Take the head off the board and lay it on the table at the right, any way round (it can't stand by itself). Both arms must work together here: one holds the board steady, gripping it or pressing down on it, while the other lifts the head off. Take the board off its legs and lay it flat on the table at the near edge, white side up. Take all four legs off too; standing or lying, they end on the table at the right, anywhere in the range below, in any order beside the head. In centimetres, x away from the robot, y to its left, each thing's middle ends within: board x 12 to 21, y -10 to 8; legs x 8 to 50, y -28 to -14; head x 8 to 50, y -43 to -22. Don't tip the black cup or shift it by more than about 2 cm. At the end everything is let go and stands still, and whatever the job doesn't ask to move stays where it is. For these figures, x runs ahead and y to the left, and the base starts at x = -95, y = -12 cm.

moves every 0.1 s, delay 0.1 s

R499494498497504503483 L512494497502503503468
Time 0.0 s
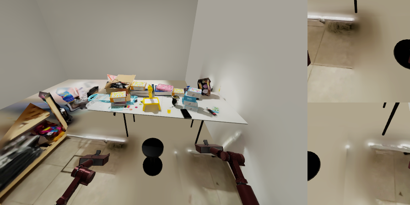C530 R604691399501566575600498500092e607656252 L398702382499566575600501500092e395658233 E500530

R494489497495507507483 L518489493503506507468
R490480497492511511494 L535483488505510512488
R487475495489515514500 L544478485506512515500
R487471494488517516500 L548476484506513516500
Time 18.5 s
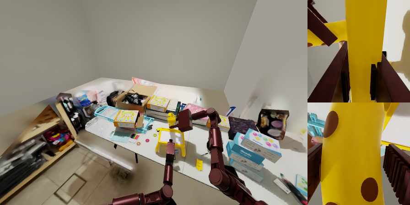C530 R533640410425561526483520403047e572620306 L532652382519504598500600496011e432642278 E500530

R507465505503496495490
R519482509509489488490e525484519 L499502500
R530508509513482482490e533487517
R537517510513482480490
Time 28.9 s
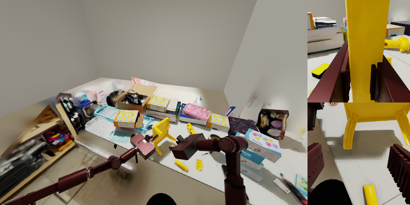C530 R527627357457573554579502561055e574648269 L506644387573500568568500427011e375635285 E500530

R465458521498508496500
R461476530497508496500
R471500528498504498500
R481520523e513500508
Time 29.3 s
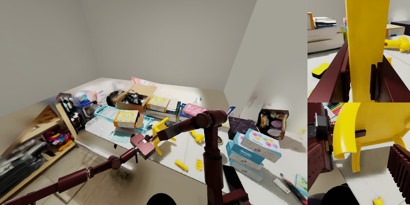C530 R511616367465576555585500553055e566638287 L506644387573500568568500427011e375635285 E500530

R489524517e520504505
R495516512
R497509506500501500460
R498503502500501500460
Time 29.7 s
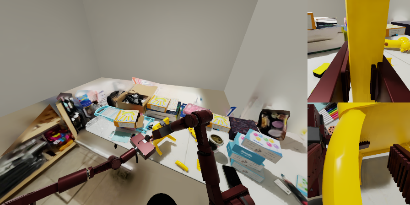C530 R509624372466577554585501553034e569638289 L506644387573501568568500427011e375635285 E500530

R500501501500500500467e509499506
R501500501500500500473e510499506
R502500501500500499473
R500500500500500500473
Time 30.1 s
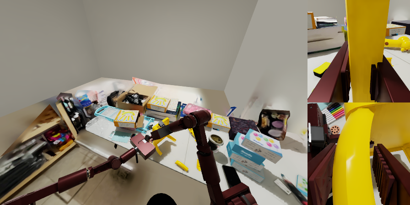C530 R508624372466577554585501553028e570638289 L506644387573501568568500427011e375635285 E500530

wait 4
R508500493
R516500485
R520501480
R522502477
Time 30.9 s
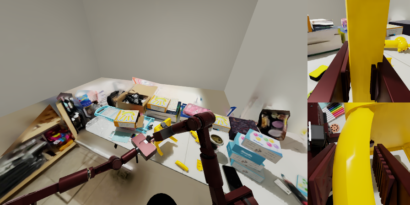C530 R513623368465576555585501553028e575641286 L509643384575500567567504426012e375635285 E500530

R531514479501497500490e532518483 L498500502
R537525485502495502490e545525470 L498499501
R539537494504492503490
R540547501505490504490
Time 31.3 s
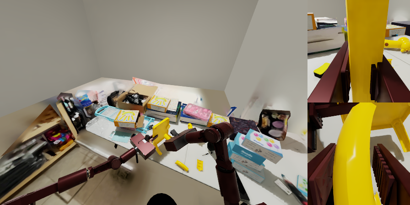C530 R527633362459573555580500560028e589649274 L506644387573500568568500427011e375635285 E500530

R541552503504489504490
R539551503504489505490
R538550503504490505490
R538551503503491505490
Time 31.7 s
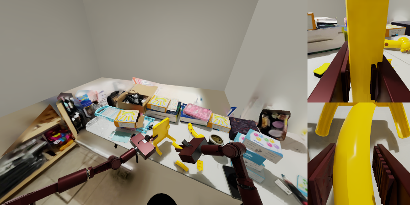C530 R544654364445566552569499573028e607655254 L506644387573500568568500427011e375635285 E500530

R522546501502495503490
R508543499
R501531498
R500522499
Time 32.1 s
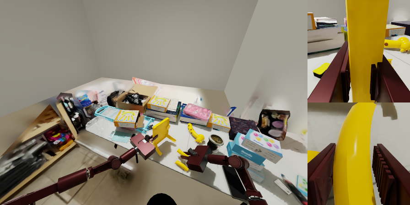C530 R552672364442564551566500575028e614656243 L506644387573500568568500427011e375635285 E500530

R499509500
hold
hold
hold
